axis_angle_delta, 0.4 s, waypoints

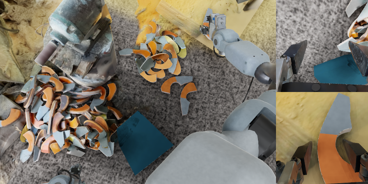R 397 -717 81, 50 -40 -77, -63 -78 0, 51. L 288 202 194, 10 -12 -99, 77 -61 15, 65. Camera 118 53 1448, 20 -20 -96, -71 -70 0

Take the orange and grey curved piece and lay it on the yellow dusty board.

right position: -0.3 0.2 0.6; rotation: 0.70 0.46 -0.54 0.2; gripper: 5.8
left position: 0.0 0.1 0.0; gripper: 6.5
